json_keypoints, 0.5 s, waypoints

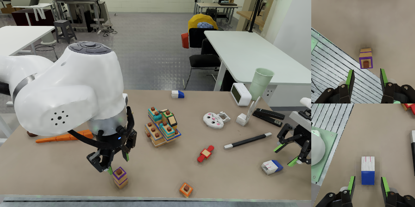R 279 -438 61, -15 47 -87, 96 29 -1, 49. L 221 110 111, 0 0 -100, 71 -70 0, 49. Camera -64 7 562, 78 -1 -62, -1 -100 1
{"right": {"points": [296.8, -495.0, 165.5, 246.2, -448.1, 61.5, 312.1, -428.2, 61.1]}, "left": {"points": [220.5, 109.9, 231.3, 245.7, 85.2, 111.5, 196.4, 134.1, 111.2]}}

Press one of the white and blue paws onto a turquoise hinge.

{"right": {"points": [295.6, -491.8, 156.2, 245.3, -444.8, 52.0, 311.3, -425.0, 51.9]}, "left": {"points": [218.3, 110.2, 227.3, 243.5, 85.2, 107.6, 194.3, 133.9, 107.1]}}
